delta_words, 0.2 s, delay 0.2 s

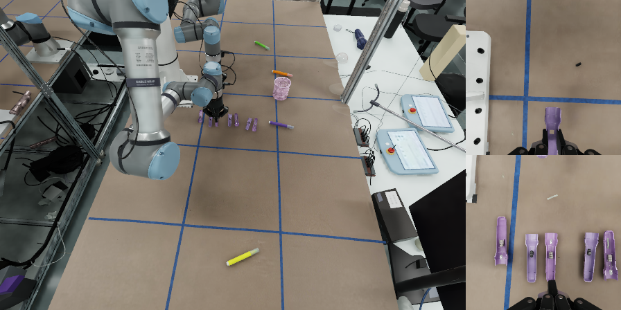R -78 956 873, 0 100 0, 100 0 0, 1. L -90 926 1091, 0 100 0, 100 0 -8, 16. Camera 1005, 1 83 56, 100 -1 0

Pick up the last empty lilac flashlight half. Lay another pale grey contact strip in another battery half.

R right 1 down 7 away 9 close 1 L right 0 tipaway 0 close 16
